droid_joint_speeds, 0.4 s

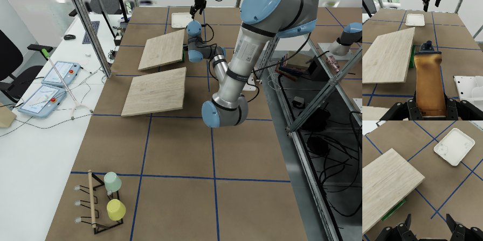R joints 32 -82 149 -126 99 109, 305 -373 286, 12 -19 -97, -71 -70 5, 83. L joints -30 -121 -112 -116 -120 1, 327 13 244, -4 -57 -82, -100 -3 7, 55. Camera 374 1121 1000, 3 -57 -82, -100 -3 -1

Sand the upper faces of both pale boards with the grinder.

[-0.02, 0.07, -0.02, -0.09, -0.01, 0.19, 0.06, 0.05, -0.08, 0.07, -0.01, -0.06, 0.16, 0.83]
